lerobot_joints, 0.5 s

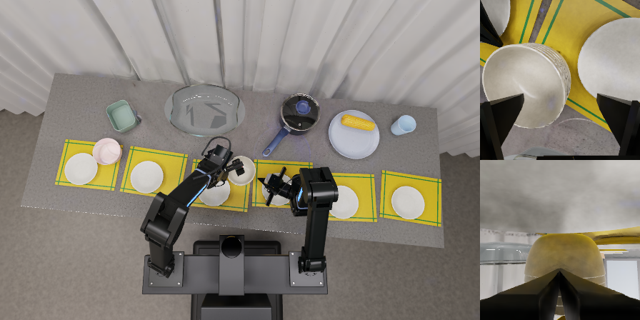R joints 3 140 31 69 -52 -36, 318 -97 59, 41 81 -41, -89 45 0, 0. L joints -29 116 68 -30 9 -51, 326 35 117, 7 -24 -97, -36 90 -25, 85. Camera 144 -4 1238, 21 -1 -98, 0 -100 1
{"right_j1.pos": 3.0, "right_j2.pos": 140.4, "right_j3.pos": 30.9, "right_j4.pos": 68.6, "right_j5.pos": -52.4, "right_j6.pos": -35.7, "right_grip.pos": 0, "left_j1.pos": -28.7, "left_j2.pos": 116.3, "left_j3.pos": 67.9, "left_j4.pos": -30.0, "left_j5.pos": 9.2, "left_j6.pos": -51.5, "left_grip.pos": 100}

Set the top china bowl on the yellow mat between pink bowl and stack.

{"right_j1.pos": 3.1, "right_j2.pos": 140.8, "right_j3.pos": 30.7, "right_j4.pos": 68.6, "right_j5.pos": -52.4, "right_j6.pos": -35.6, "right_grip.pos": 0, "left_j1.pos": -28.6, "left_j2.pos": 116.9, "left_j3.pos": 68.0, "left_j4.pos": -30.0, "left_j5.pos": 8.7, "left_j6.pos": -51.6, "left_grip.pos": 100}
